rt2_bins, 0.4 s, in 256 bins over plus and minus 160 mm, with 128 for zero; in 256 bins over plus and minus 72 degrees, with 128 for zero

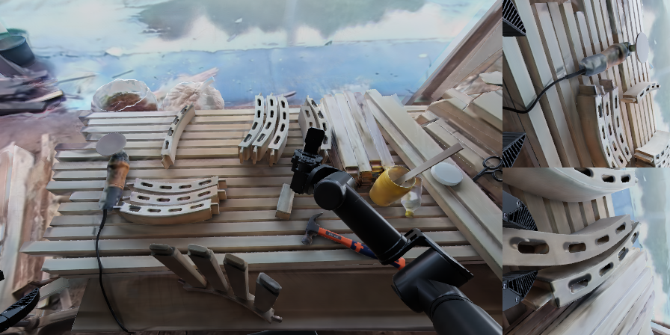R 659 -276 84, 70 -42 -57, -52 -85 0, 46. L 376 546 148, 71 -40 -58, -50 -86 -1, 105. Camera 163 36 761, 57 -11 -81, -19 -98 0

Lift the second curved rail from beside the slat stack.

0 131 126 125 128 128 128 144 128 128 128 128 128 128 0
